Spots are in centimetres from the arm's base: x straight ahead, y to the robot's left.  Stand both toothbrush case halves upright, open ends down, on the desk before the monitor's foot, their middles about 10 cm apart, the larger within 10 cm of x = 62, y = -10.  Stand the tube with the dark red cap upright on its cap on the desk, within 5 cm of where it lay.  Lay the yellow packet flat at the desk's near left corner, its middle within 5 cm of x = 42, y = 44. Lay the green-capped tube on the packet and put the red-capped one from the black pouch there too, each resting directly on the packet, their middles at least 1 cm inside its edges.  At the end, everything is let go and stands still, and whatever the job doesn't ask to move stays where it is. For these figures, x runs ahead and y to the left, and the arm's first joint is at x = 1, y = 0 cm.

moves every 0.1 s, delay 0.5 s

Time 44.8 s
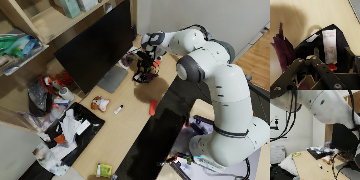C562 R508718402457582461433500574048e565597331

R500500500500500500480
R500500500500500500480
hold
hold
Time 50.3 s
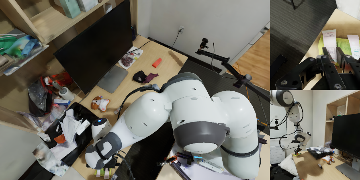C562 R457723237500581441400502502020e535582279

hold
hold
hold
hold
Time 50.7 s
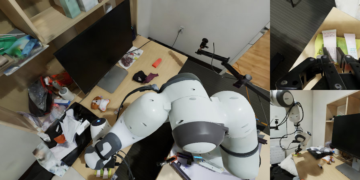C562 R455723237500582442400500500020e534583279

R501499500500500500516
R501499500500500500516
R501499500500500500516
R501499500500500500508
hold
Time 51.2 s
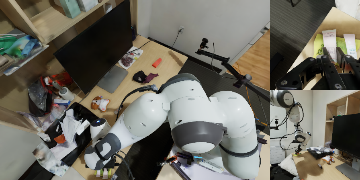C562 R455724237500582442400500500020e534583279

hold
hold
hold
hold
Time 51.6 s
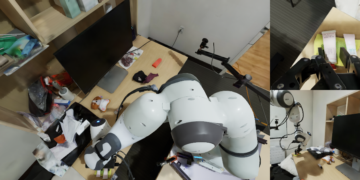C562 R455724237500582442400500500036e534583279

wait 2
R503495502
R505492502
R506484505
R507477508500501500500
R510470518500503499540
R514465526500505499540
R520465540500508498540
R525466551499511498536
R532471563499515498527
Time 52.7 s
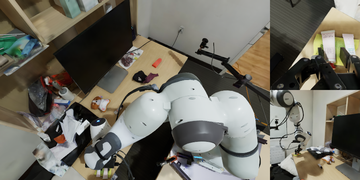C562 R454722238499582442400499501036e535581279

R537475571498517499519
R540477574498518499510
R540478574498517500500
R539477573498517501500
